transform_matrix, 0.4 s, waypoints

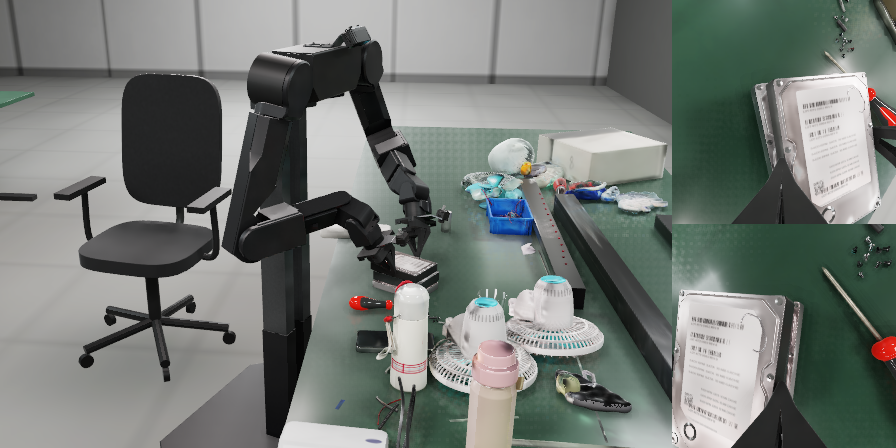R 324 -14 70, 42 29 -86, -8 -93 -35, 0. L 350 98 82, 25 -47 -85, -36 -86 37, 0. Base. Camera 977 -1623 828, -42 84 -34, 89 45 0
right matrix: 0.902 -0.076 0.424 0.324 -0.214 -0.933 0.289 -0.014 0.374 -0.352 -0.858 0.070; gripper: 0.000
left matrix: 0.899 -0.358 0.254 0.350 -0.210 -0.859 -0.468 0.098 0.386 0.367 -0.846 0.082; gripper: 0.000
base: 0.000 0.000 0.000

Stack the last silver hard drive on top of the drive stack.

right matrix: 0.902 -0.072 0.425 0.323 -0.214 -0.931 0.296 -0.015 0.375 -0.358 -0.855 0.073
left matrix: 0.900 -0.354 0.252 0.350 -0.208 -0.860 -0.466 0.102 0.382 0.367 -0.848 0.083
